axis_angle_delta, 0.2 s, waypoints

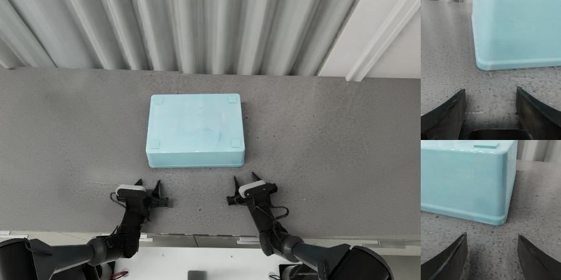R 278 -144 25, 89 28 -35, 30 -96 -2, 54. L 257 156 14, 90 -13 -41, -11 -99 7, 54. Camera 9 -37 805, 46 0 -89, 2 -100 1

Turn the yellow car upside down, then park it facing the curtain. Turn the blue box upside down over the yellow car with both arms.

right position: -0.7 -0.6 0.8; rotation: -0.77 -0.16 -0.62 1.5; gripper: 5.5
left position: -0.5 0.5 2.1; rotation: 0.62 -0.76 -0.18 6.5; gripper: 5.4
